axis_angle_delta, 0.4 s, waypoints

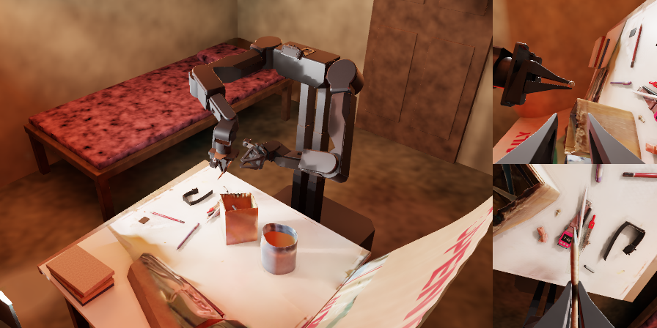R 496 -4 209, 2 -5 -100, 33 -94 5, 6. L 393 2 193, 99 -16 4, 0 -26 -97, 31. Camera 1543 1059 1255, -61 -55 -56, -67 74 0

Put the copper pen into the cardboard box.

right position: 0.0 0.0 0.0; rotation: -0.58 0.05 0.81 0.1; gripper: 0.0
left position: 1.6 -1.6 0.3; rotation: 0.43 -0.87 -0.24 6.3; gripper: 3.2
